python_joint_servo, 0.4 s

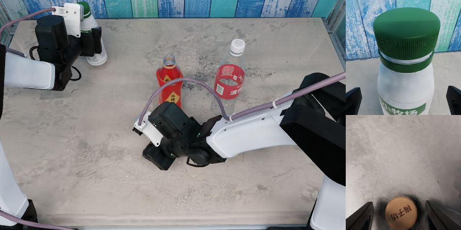R joints 57 106 49 6 0 -1, 232 54 20, 34 53 -78, 84 -55 -1, 49. L joints -6 112 58 38 0 1, 540 247 147, 96 -11 -27, -11 -99 0, 82. Camera -114 0 700, 55 0 -83, 0 -100 0
right.servo_j([0.989, 1.843, 0.848, 0.110, 0.000, -0.010])
right.gripper.move(0.049)
left.servo_j([-0.110, 1.950, 1.010, 0.664, 0.002, 0.018])
left.gripper.move(0.082)

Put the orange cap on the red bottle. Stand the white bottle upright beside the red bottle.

right.servo_j([0.989, 1.849, 0.843, 0.122, 0.009, -0.006])
left.servo_j([-0.108, 2.024, 1.074, 0.688, 0.014, 0.019])
